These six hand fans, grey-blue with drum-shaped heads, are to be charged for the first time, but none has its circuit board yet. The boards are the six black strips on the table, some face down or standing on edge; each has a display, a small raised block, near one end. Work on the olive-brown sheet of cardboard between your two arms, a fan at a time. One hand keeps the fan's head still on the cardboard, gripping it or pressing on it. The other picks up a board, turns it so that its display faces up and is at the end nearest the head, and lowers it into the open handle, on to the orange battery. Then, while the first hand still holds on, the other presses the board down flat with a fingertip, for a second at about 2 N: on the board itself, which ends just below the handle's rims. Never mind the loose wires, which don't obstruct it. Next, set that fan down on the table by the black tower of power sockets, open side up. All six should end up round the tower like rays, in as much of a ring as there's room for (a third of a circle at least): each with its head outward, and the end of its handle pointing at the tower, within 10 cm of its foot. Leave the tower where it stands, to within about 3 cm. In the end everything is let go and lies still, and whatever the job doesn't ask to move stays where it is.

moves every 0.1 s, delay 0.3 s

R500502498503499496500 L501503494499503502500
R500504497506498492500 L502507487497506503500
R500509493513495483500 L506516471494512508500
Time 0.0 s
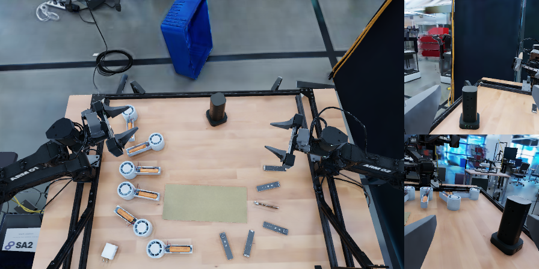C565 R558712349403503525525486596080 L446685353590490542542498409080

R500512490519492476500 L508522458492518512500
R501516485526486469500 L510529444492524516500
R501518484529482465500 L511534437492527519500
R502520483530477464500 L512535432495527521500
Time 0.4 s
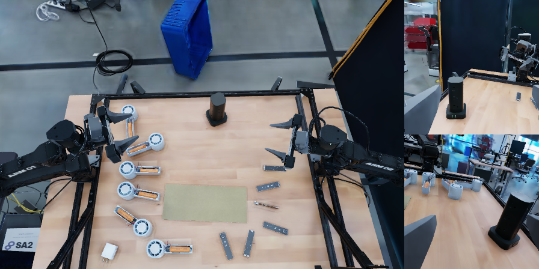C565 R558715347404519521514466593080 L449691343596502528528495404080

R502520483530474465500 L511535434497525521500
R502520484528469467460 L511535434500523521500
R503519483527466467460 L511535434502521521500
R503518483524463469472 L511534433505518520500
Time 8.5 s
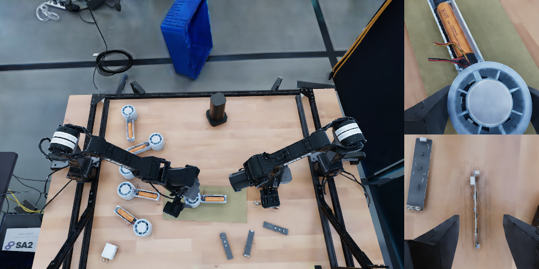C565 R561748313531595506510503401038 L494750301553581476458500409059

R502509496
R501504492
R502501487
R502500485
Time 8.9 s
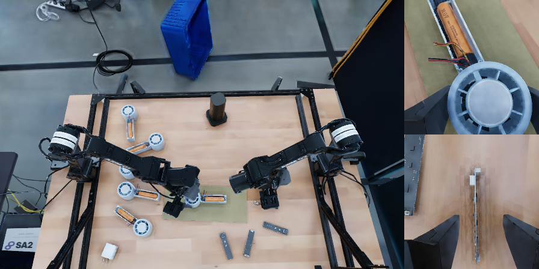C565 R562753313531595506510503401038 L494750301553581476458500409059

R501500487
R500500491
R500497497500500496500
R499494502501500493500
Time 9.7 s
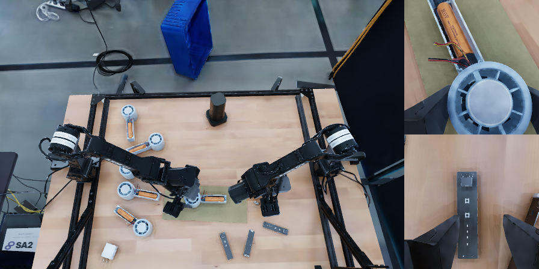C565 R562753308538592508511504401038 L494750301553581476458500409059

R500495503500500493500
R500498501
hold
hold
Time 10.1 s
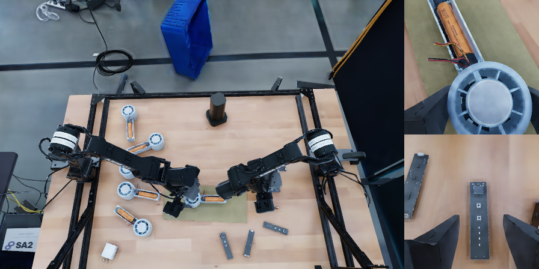C565 R561749311557582509511503401038 L494750301553581476458500409059

hold
R500503500
R500507499
R499513499
R498517500
R499517500
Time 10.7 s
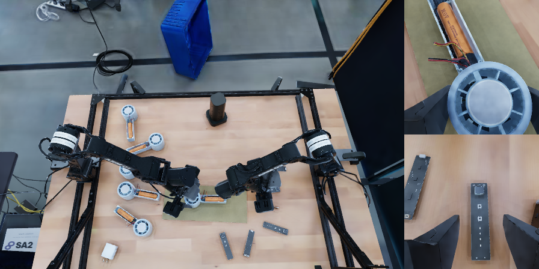C565 R561750311557582509512503401038 L494750301553581476458500409059

R499516500
R500510500
R499505500
R500501500500500500469
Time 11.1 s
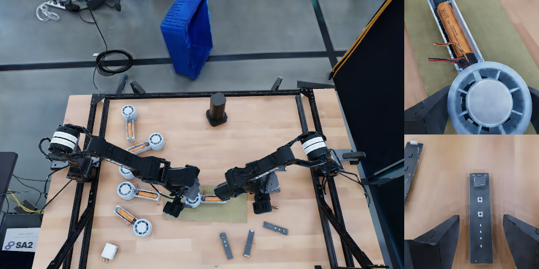C565 R561757311557582509512503401038 L494750301553581476458500409059

R500500500500500500469
R500500500500500500481
R500500500500500500489
R500500500500500500489
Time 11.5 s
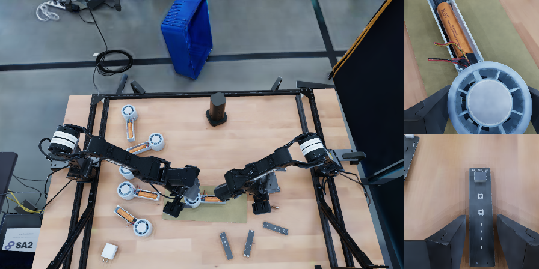C565 R561758311557582509512503401023 L494750301553581476458500409059

R500500499500500500489
R500500500
R499489500501501500490 L500500500
R498479499502502501490 L499499500
R494465498507509506490
R490457498511516510490
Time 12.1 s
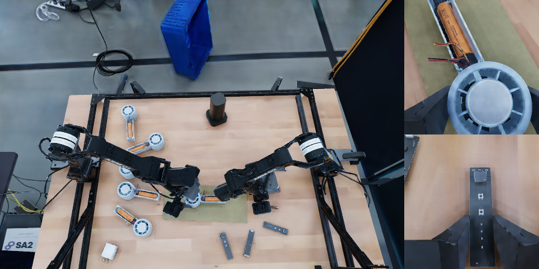C565 R561757311557582509512503401019 L494750301553581476458500409059

R483465497516527515490
R480476496519534518490
R477489495519540521490
R476495494517543522490
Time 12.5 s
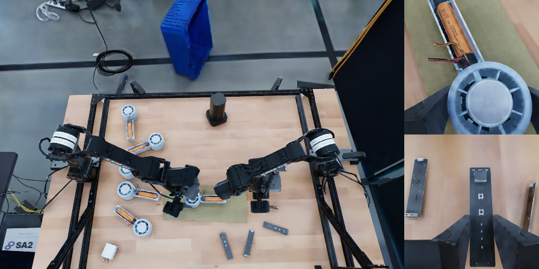C565 R558744310551585510495514401019 L494750301553581476458500409059

R475499494513545522490
R476499495511545522490
R476499495507547522490
R475499494504547522490
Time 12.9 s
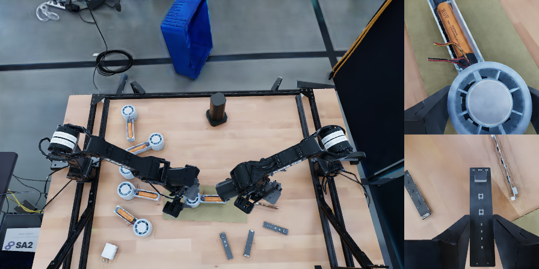C565 R549739309531595510439528426019 L494750301553581476458500409059

R474498494500549522490
R474498494497549522490
R475498495493549521490
R476498495490549521490
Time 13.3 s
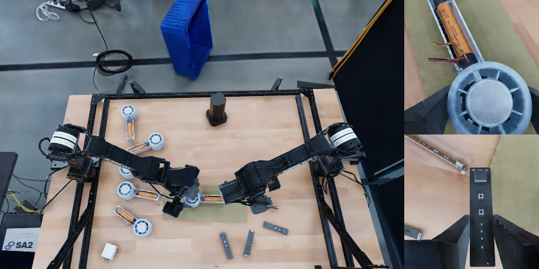C565 R540738307507599508402509482019 L494750301553581476458500409059

R476498495486549521490
R476498494484548520490
R476498494480547519490
R475497495478547520490
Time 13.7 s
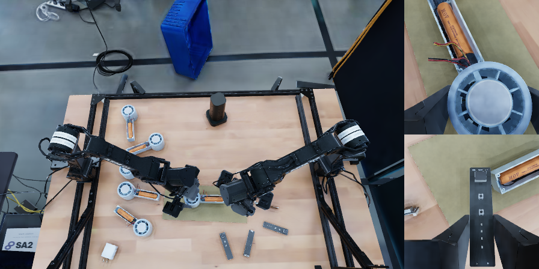C565 R531738305481598503414482548019 L494750301553581476458500409059

R478499496477542518490
R480501496478536515490
R487513497483524510490
R491524498488516507490
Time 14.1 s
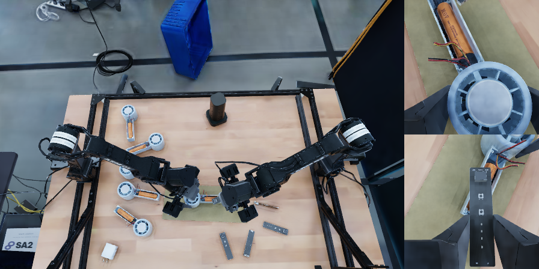C565 R522738302456590500468485593019 L494750301553581476458500409059

R496521499495508503490
R499511500499503501490
R499503499
hold
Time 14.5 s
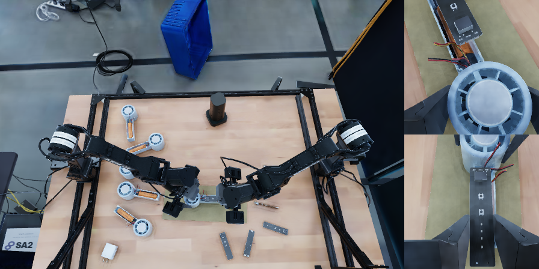C565 R517744300444582498500503600019 L494750301553581476458500409059

hold
hold
hold
hold
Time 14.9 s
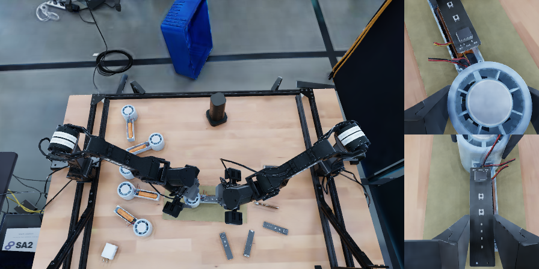C565 R516746300443582499502503600019 L494750301553581476458500409059

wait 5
R497499502500500501490 L500500500
R494500503500499501490 L499501501
R492501504499499502490
R492502504
R496504502
R499505501
R500504499
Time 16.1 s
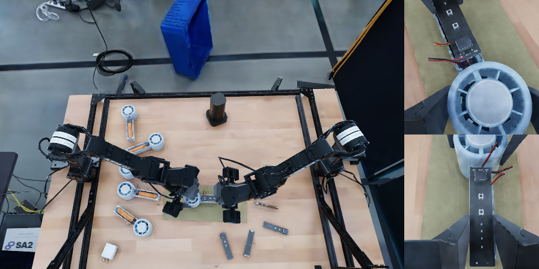C565 R514746301442581498501504600019 L494750301553581476458500409059

R500504500
R500503501
hold
hold
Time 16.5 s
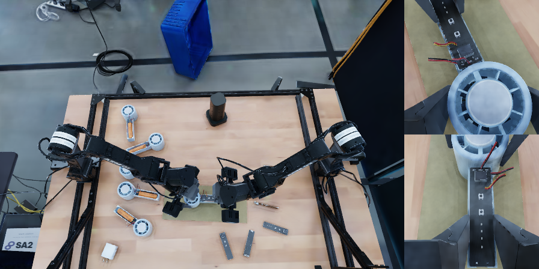C565 R513747302441581497501504600019 L494750301553581476458500409059

hold
hold
hold
R500500500500499500514 L500500500
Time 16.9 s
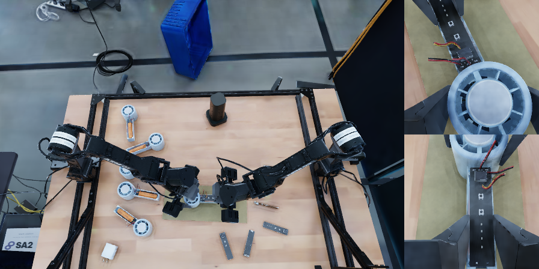C565 R513748302441581497501504600019 L494750301553581476458500409059

R500500500500499500513 L499500501
R501500500501500500510
hold
R500497499
R499494499
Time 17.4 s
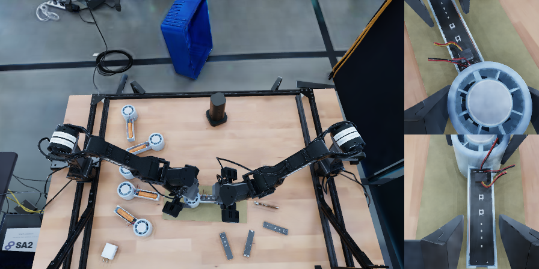C565 R513748302442581497500504600030 L493750301553581475458500409059

R496494494
R495497489499500499500
R496501488
R496503490
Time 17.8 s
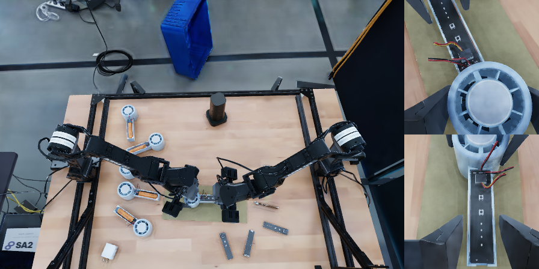C565 R513747301441581498500503600031 L493750301553581475458500409059

R498505495
R499505497
R500505500
R500503500
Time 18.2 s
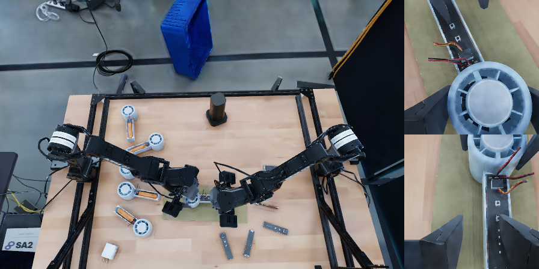C565 R512747297442582497500504600031 L493750301553581475458500409059

hold
hold
hold
hold
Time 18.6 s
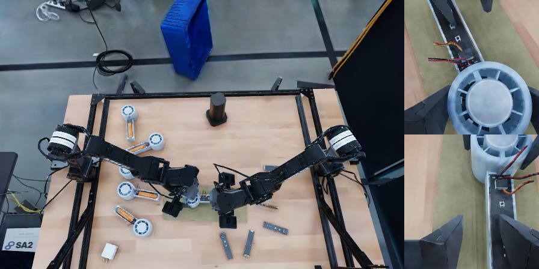C565 R511748297442581497500504600031 L493750301553581475458500409059

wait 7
R503496500
R506491499501498499500
R517490488501486497500
R525489477501475496500
R534496466501460496509 L499491503500501499490
R541503459501451496509 L498482507
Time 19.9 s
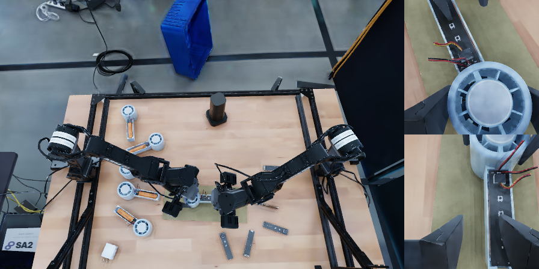C565 R514747297444583496497503600031 L493750301553581475458500409059

R544506455499447500505 L495479523500502500490
R543505455496447503500 L493479535
R538504460494453505500 L489487553501503499490
R535503464493458506500 L486495564501504499490
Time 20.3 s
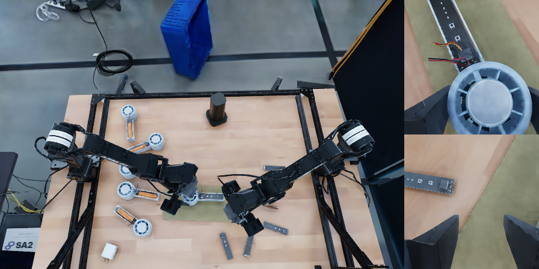C565 R528747284459586468445504583039 L492747304552582475457500410059

R522502477495474505500 L483499571501505499490
R511500488497486503500 L483498572500505498490
R502498496498496502500 L484498573500504498490
R501498497 L484497573501505499490
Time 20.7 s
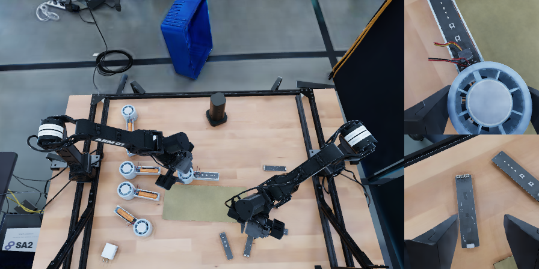C565 R542749270483580443407506536039 L486743325550582473454500411059

L484497573501505499490
R499497499 L484497573501505499490
R499497499 L484497573501504498490
R499498500 L483497572501504499490
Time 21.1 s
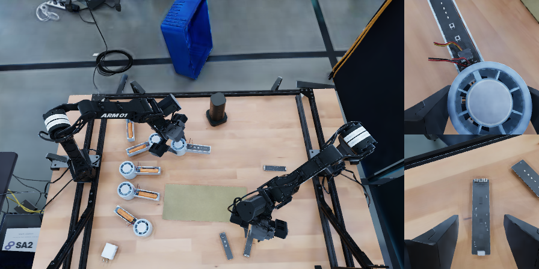C565 R544749268486579440404505528039 L479743354549582469448499415059

L484497570501504499490
L484497568501504499490
L489502553501504499490
L492506540
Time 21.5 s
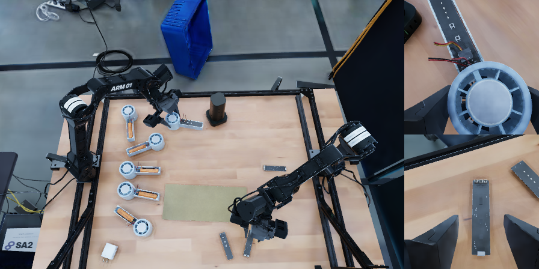C565 R544749268486578440404504528039 L472743382548581466443499418059

L496513521
L499516510
L500515504
L501511502
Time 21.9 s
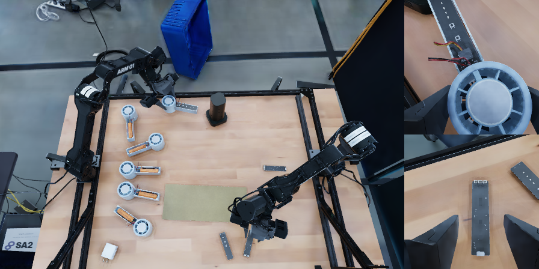C565 R544749268485578439404504528039 L467745401547581464439500421059

L501504501500501499521
L500501501500501500521
L501498502501500499517
hold
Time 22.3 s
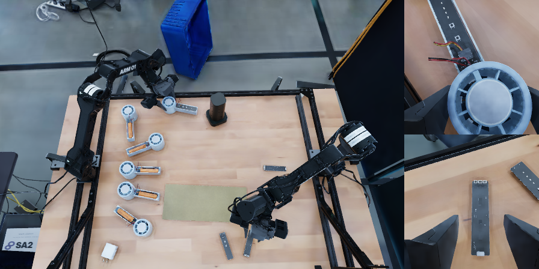C565 R544749268485578439404504528039 L467751403547581464439500421060

hold
hold
hold
hold
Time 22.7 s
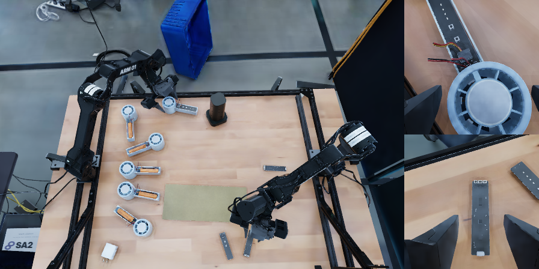C565 R544749268485578439404504528039 L467751403547581464438500421078

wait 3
R499502496 L500490500
R497505493 L499479500
R495509487500501500500 L498465494500499502500
R493512484 L496459488499498503500
R494516483 L493468472498494507500
R494517484500501500500 L490481458497492510500
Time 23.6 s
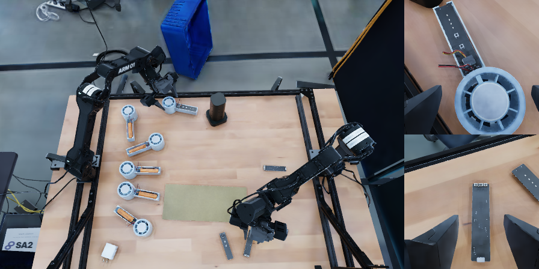C565 R543751265485578440404504529039 L467743403547581464439501421078

R496513490 L487496442497489514500
R498509496 L484503433498488515500
R499504499500500500468 L483507428499489515500
R500501500501500500468 L483507427500490515500
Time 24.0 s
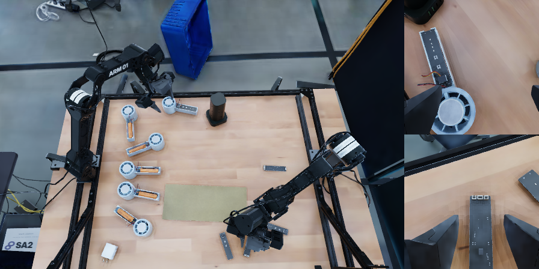C565 R541756260485578440405504530039 L464733390541584466446492416078

R500500501501500500479 L483506427502493513500
R500500500500500500488 L482505428504495512500
R500500499500500500488 L482505429505498510500
R500500500500500500488 L483505428505501509500
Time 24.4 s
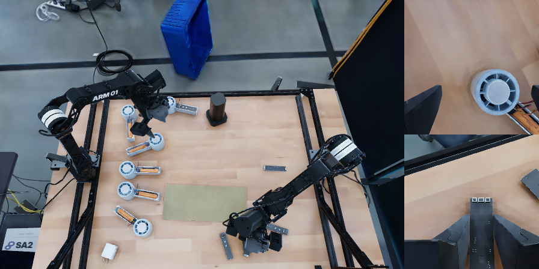C565 R540758259485579440405504530019 L457735358526592472463482409078

L482505428506504506500
L483505429507507504500
L483505429507509502500
L483504429507509500500
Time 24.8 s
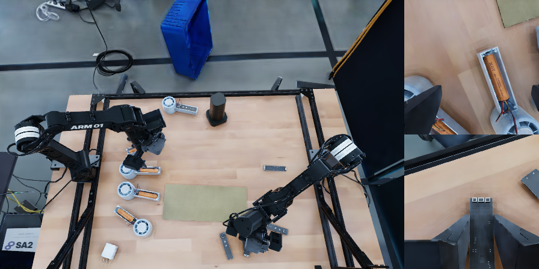C565 R540758259485579440405504530019 L452736333516596478464485408078

L483504430505509497500
L484503431504508496500
L488503444502504496500
L490502454501503496500
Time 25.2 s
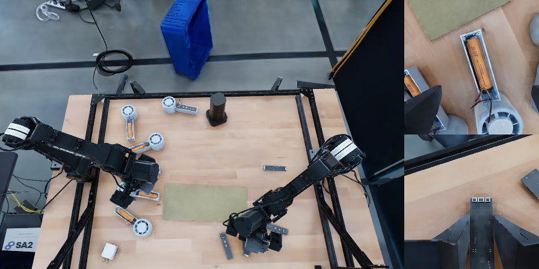C565 R540758259484579440405504530019 L446737304512598486453494412078

L495502475
L497501487
L499501497
hold
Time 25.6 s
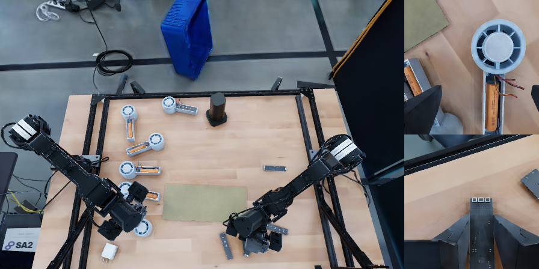C565 R540758259484579440405504530019 L442738283517598489447499415078

hold
hold
L503502499
L505504496
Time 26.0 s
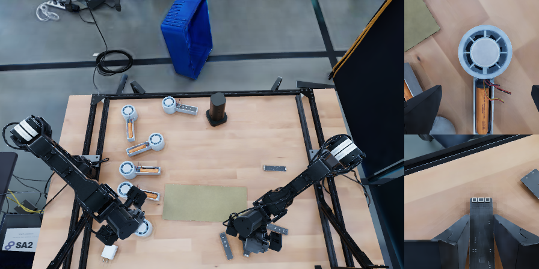C565 R540758259484579440405504530019 L441738280518598489447500415078

L511507492
L514509491
L515513490
L514516490
L510519493
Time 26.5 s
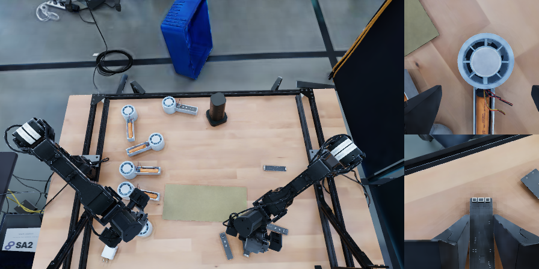C565 R540758259484579440405504530019 L444741279517598489447500415078

L505520497
L501517499
L500514500
L499508500
